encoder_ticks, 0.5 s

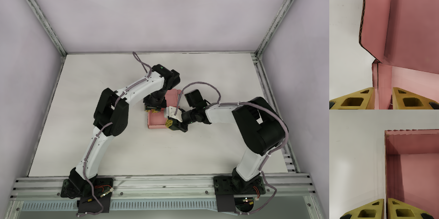R joints 29 103 46 -1 -44 -49, 262 -23 40, -2 80 -60, 100 1 -2, 1. L joints -41 137 121 -87 -11 -45, 331 56 54, -4 29 -96, 3 -96 -29, 14. Camera -112 -5 852, 49 -1 -87, -2 -100 0
2384,3218,2571,2035,1544,1496,1,1579,3611,3430,1060,1923,1539,14

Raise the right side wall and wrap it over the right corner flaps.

2384,3218,2571,2035,1544,1496,0,1574,3629,3423,1049,1907,1527,13
